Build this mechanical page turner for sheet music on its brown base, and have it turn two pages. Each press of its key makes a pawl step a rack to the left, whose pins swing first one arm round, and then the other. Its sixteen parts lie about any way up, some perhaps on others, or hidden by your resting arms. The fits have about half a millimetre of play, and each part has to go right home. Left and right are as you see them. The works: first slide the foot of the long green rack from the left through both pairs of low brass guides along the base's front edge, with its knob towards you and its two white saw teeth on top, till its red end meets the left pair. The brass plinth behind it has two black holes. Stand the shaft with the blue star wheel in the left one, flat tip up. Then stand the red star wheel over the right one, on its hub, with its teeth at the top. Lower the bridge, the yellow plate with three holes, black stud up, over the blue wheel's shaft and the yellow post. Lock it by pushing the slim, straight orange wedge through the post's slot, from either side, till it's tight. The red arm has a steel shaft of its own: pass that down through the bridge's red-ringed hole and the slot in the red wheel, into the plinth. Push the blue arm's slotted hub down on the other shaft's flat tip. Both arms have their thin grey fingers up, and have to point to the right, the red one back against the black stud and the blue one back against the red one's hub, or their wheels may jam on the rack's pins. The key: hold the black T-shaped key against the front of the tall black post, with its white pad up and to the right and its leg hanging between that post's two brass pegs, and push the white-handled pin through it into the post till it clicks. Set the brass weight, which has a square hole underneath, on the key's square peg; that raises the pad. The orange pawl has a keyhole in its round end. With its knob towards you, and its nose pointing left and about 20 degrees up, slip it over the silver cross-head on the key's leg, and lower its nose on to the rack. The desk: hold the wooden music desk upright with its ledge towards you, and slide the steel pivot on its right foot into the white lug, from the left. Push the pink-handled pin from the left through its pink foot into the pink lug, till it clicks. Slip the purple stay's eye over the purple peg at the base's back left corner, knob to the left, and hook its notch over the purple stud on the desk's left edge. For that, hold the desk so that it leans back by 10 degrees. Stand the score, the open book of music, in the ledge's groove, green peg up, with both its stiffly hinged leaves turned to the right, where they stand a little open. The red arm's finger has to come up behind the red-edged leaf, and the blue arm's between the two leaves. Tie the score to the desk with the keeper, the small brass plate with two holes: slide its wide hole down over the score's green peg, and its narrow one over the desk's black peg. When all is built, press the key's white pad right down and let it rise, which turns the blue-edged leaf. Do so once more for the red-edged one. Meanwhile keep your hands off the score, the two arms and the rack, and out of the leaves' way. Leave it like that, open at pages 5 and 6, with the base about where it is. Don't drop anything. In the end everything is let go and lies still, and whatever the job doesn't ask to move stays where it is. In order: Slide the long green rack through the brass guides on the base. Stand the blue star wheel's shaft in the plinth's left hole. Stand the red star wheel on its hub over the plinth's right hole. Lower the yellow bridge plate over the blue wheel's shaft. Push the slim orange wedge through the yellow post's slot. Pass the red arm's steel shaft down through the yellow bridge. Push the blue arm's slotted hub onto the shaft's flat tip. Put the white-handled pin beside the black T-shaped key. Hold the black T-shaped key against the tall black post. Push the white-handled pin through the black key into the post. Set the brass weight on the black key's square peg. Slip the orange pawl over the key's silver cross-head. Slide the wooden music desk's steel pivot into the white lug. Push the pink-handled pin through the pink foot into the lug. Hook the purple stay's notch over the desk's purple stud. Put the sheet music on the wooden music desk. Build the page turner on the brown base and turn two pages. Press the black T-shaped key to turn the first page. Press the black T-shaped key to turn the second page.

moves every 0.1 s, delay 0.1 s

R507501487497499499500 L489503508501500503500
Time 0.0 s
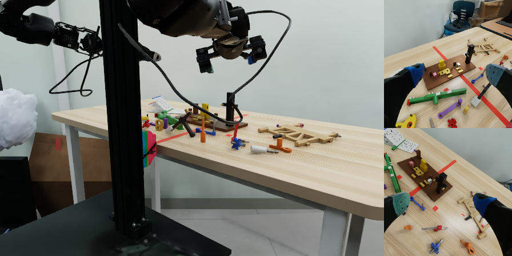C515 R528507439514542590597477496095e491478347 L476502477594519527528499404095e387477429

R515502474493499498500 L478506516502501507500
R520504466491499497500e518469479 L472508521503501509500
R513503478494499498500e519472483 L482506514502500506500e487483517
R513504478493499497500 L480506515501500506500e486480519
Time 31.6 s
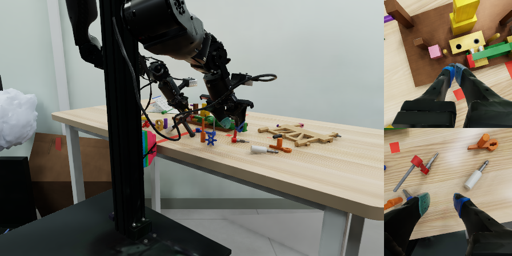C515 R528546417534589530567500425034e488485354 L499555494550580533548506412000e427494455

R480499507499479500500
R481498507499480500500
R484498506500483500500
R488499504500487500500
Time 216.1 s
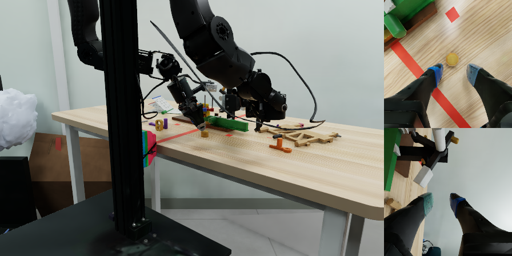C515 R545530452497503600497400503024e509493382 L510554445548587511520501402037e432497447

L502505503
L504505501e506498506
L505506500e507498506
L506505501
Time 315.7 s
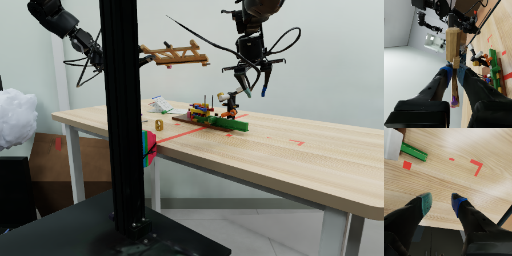C515 R548528436522597509593482468028e538464378 L475497468594490467498594465007e390464469

R529497479500501486500 L517486501501504488494e512526494
R531494482501500485500 L522491500501506487494e519535493
R523495485500500489500e496499487 L518494501500504490494
R522493489501499488500e495500487 L514495501501504492494
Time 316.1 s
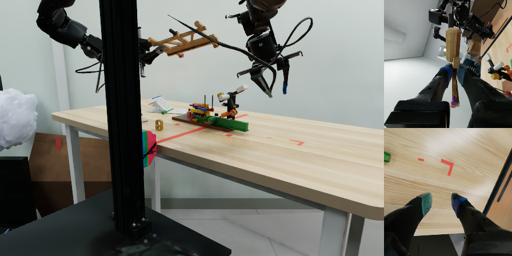C515 R560526429541591510587464466028e538461372 L482491468588474460512593466007e396473468

R526489493504497484500 L515492501501505490494
R529486495506495482500 L511494501500503493494
R526485498506494483500 L504499501
R520485503507493485500
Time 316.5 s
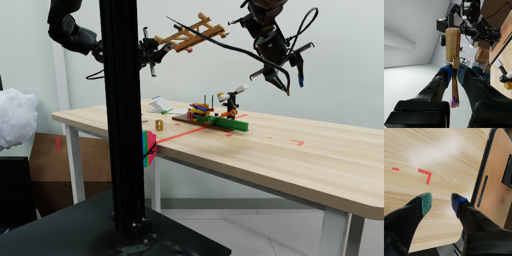C515 R571521428560578519579448468028e536460367 L487488468582465455520592466007e402478468

R517485507507491486500
R513486509507490486500 Le500505495
R511485511508490486500 Le500505494
R506486512508489488500
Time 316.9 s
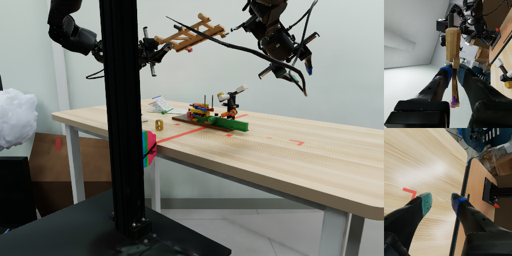C515 R577514433570561538571436471028e536458364 L487488468582465455521592467007e402479468

R504486513508489488500
R501486513507488489500
R498487514507487490500
R496487514508487490500e495505495
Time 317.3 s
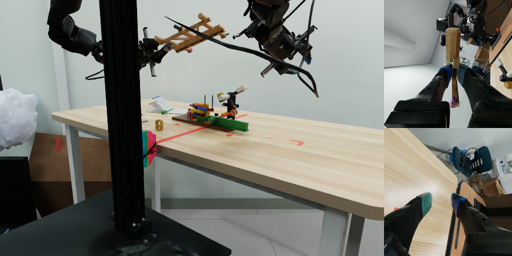C515 R578506441569540560564428474028e535458363 L487488468582465455520592467007e402479467

R493488514508487490500e495507496
R490488514508487491500
R486488516508486492500
R483489514508485492500
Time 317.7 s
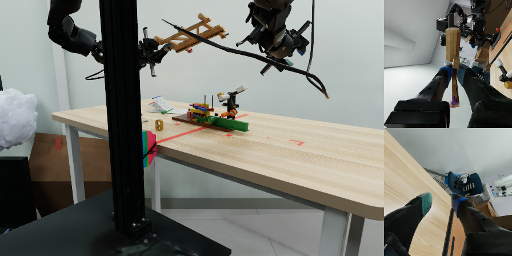C515 R574501448560523577559422477028e534460362 L487488468582465455520592467007e402480467

R481489513508485492500
R479491511508485492500
R478491510508485493500
R476493508508485493500e495509498
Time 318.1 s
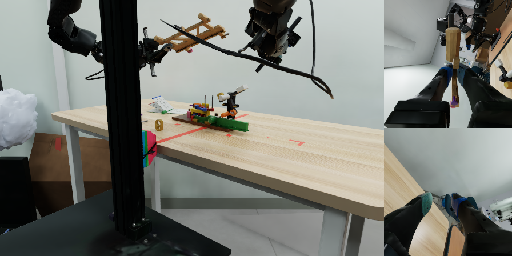C515 R566495453542506590555419480028e533461362 L487488468582465455520592467007e402480467

R475493507508484493500e494511498
R473494504507484495500
R473495501507484495500
R471496500507484494500
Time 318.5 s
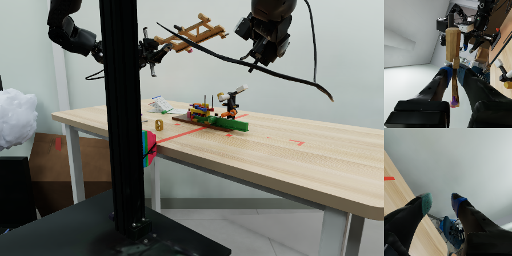C515 R556491456522493597552417482028e532464362 L487488468582465455520592467007e402480467

R471497500507484494500
R469497497507483495500
R469498493507483495500 Le501504496
R468501490506483495500e493510498 Le501504496
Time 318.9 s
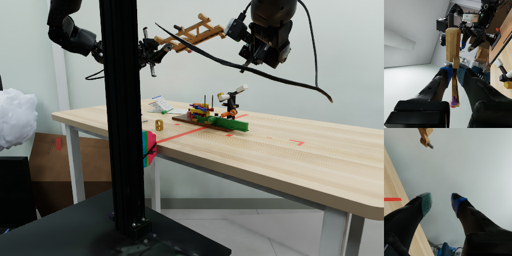C515 R542488455494479598549414485028e531466362 L487488468582466455520592467007e402480467

R468502490506483495500e492512499
R470501487507484497500
R471502485506484496500
R470503483506483496500
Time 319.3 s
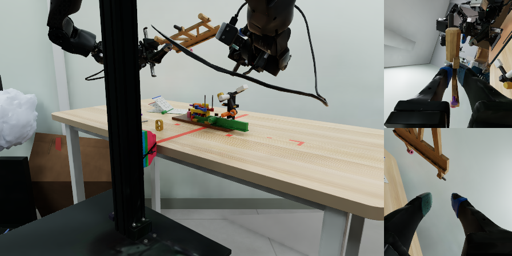C515 R530488451471472591547413488028e529469362 L487488468582465455520592466007e402480466

R471503481506483496500
R472503478505483497500
R474502477505484497500e494506498
R483492482503491498500e496497490
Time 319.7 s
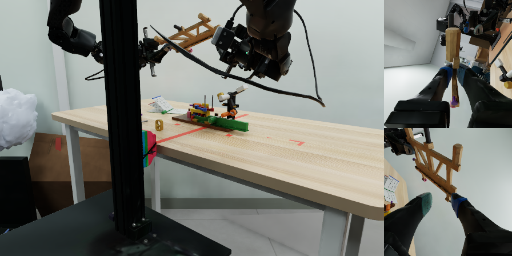C515 R517488441445466576544411492028e529469362 L487488468582465455520592467007e402480466

R494481489
R497478491
R497483493
R497488495
